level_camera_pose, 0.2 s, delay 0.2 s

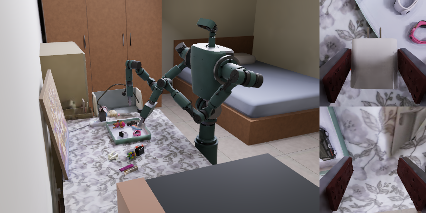R -212 737 2110, 0 100 1, -13 -1 99, 43. L -112 742 1738, -44 90 0, 22 11 97, 41. Camera 872, 0 34 94, 100 0 0
R447684777500600501487499599043 L472685685456590500522511597041

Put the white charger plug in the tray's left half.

L468688687457590503531511594025
